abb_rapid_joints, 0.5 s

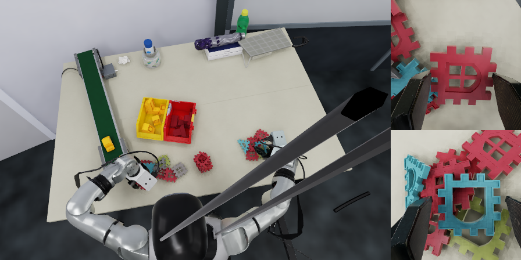R joints -42 -66 27 54 54 35 49, 340 -337 30, 66 30 -69, 16 -95 -26, 62. L joints -80 72 -81 -9 -7 -5 -72, 238 148 44, -12 -13 -98, -74 67 0, 51. Camera -29 -40 1004, 44 -3 -90, -9 -100 -1
T_ROB_R: MoveAbsJ [-42.3,-66.2,27.5,54.1,54.0,34.7,49.4], vmax, fine, tool0;
T_ROB_R: g_MoveTo 62.2;
T_ROB_L: MoveAbsJ [-79.9,72.4,-81.3,-9.2,-6.6,-4.7,-72.1], vmax, fine, tool0;
T_ROB_L: g_MoveTo 51.5;

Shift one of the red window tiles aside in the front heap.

T_ROB_R: MoveAbsJ [-42.9,-65.7,28.4,54.9,53.1,34.3,49.9], vmax, fine, tool0;
T_ROB_R: g_MoveTo 63.2;
T_ROB_L: MoveAbsJ [-75.7,71.0,-83.8,-12.1,-2.5,-1.8,-66.5], vmax, fine, tool0;
T_ROB_L: g_MoveTo 28.2;
